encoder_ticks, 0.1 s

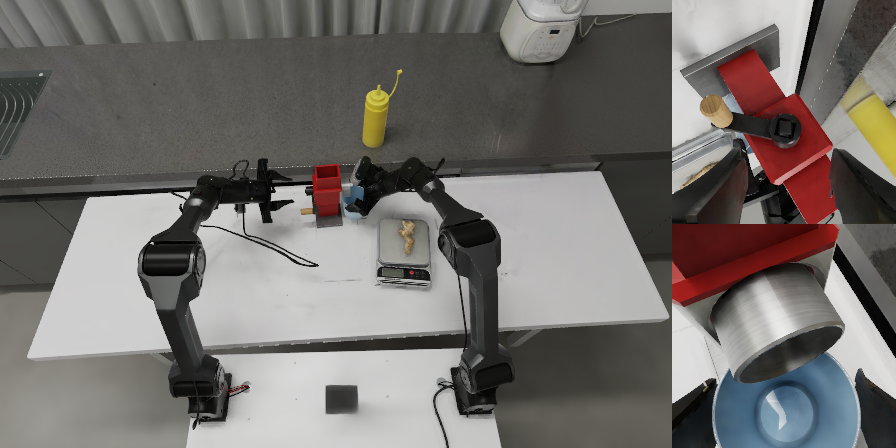R joints 13 128 -101 49 50 -82, 488 -49 74, 22 63 -74, 94 -34 -1, 74. L joints 0 113 -78 -71 52 -35, 465 127 145, 39 -73 -55, 84 5 54, 47. Camera -162 13 983, 53 -1 -85, -3 -100 -1
2194,3508,903,2602,2618,1111,74,2054,3332,1156,1237,2640,1645,47

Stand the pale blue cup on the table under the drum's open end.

2192,3518,875,2586,2620,1130,63,2054,3332,1156,1237,2640,1645,48
